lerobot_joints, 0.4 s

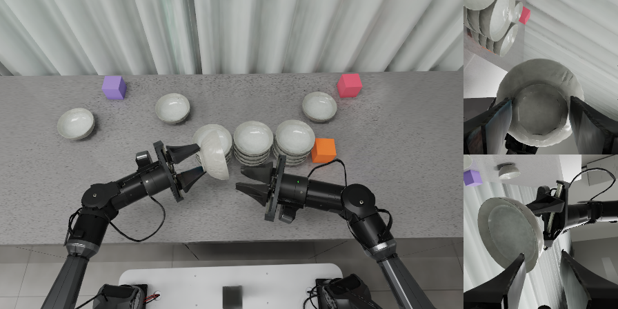R joints 20 63 -57 83 55 105, 219 -27 284, 27 95 -14, -93 30 22, 33. L joints -8 66 -53 -92 53 -25, 280 72 262, 49 -86 -11, 46 15 87, 56. Camera 0 5 850, 44 -2 -90, -3 -100 0
{"right_j1.pos": 20.4, "right_j2.pos": 62.7, "right_j3.pos": -56.9, "right_j4.pos": 83.3, "right_j5.pos": 55.0, "right_j6.pos": 105.4, "right_grip.pos": 33, "left_j1.pos": -8.0, "left_j2.pos": 66.0, "left_j3.pos": -52.6, "left_j4.pos": -91.7, "left_j5.pos": 53.1, "left_j6.pos": -24.8, "left_grip.pos": 56}

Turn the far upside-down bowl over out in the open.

{"right_j1.pos": 29.7, "right_j2.pos": 67.9, "right_j3.pos": -61.5, "right_j4.pos": 80.4, "right_j5.pos": 45.1, "right_j6.pos": 106.7, "right_grip.pos": 33, "left_j1.pos": -8.0, "left_j2.pos": 66.0, "left_j3.pos": -52.6, "left_j4.pos": -91.7, "left_j5.pos": 53.1, "left_j6.pos": -24.8, "left_grip.pos": 15}
